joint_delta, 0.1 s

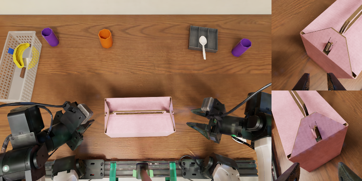R joints -17 53 45 -77 -57 -76, 167 -156 207, 29 78 -56, 89 -43 -13, 45. L joints 11 37 48 -71 39 47, 160 179 219, 50 -53 -69, -72 -70 1, 22. Camera 61 33 788, 33 -1 -94, 0 -100 1

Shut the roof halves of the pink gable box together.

R477499525496469430501 L558533518454548606523
